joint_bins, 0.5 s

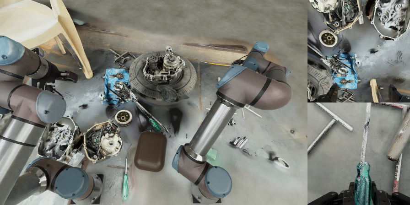R joints 53 -50 73 -112 -90 -33, 662 -640 90, -1 0 -100, 6 100 0, 30. L joints 71 -126 112 -102 -82 -16, 373 356 428, 46 -2 -89, 1 100 -1, 88. Camera -112 -13 980, 56 -2 -83, -1 -100 2

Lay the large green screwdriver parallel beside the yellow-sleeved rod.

129 129 126 128 128 124 0 128 128 128 128 128 128 255
